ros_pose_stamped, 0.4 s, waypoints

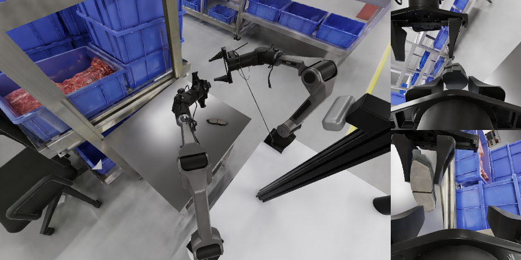R 420 -253 241, 69 65 -32, 52 -12 85, 85. L 411 -180 197, 17 -93 -33, -52 21 -83, 39. Camera 58 294 766, 34 -39 -86, -75 -66 0
right_pose: {position: {x: 0.4198, y: -0.2533, z: 0.2414}, orientation: {x: 0.483, y: 0.654, z: 0.573, w: 0.102}}
right_gripper: {position: 0.0851}
left_pose: {position: {x: 0.4115, y: -0.1804, z: 0.1969}, orientation: {x: 0.269, y: -0.772, z: 0.570, w: 0.090}}
left_gripper: {position: 0.0386}

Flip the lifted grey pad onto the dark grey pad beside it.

right_pose: {position: {x: 0.4130, y: -0.3140, z: 0.2313}, orientation: {x: 0.528, y: 0.632, z: 0.552, w: 0.134}}
right_gripper: {position: 0.0858}
left_pose: {position: {x: 0.3858, y: -0.1753, z: 0.1873}, orientation: {x: 0.244, y: -0.834, z: 0.495, w: 0.003}}
left_gripper: {position: 0.0000}
